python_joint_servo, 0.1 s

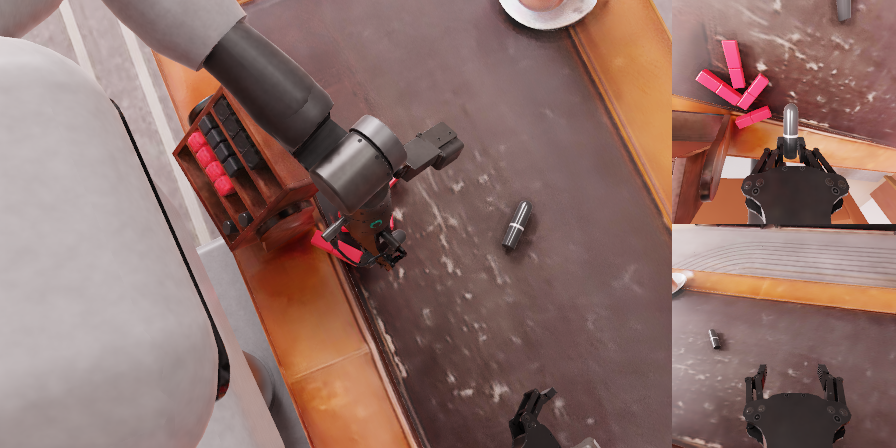R joints -28 12 -3 -97 8 12 4, 369 -217 157, 81 14 -57, 16 -99 -2, 72. L joints -27 35 77 -98 -125 6 62, 258 63 120, 3 -19 -98, 33 -93 19, 19. Camera 141 -73 1124, 9 19 -98, 91 -42 0
right.servo_j([-0.492, 0.204, -0.057, -1.689, 0.134, 0.213, 0.068])
right.gripper.move(0.072)
left.servo_j([-0.479, 0.608, 1.337, -1.712, -2.187, 0.112, 1.080])
left.gripper.move(0.019)

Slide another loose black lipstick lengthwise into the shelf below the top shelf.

left.servo_j([-0.448, 0.761, 1.315, -1.894, -2.269, 0.179, 1.049])
left.gripper.move(0.000)
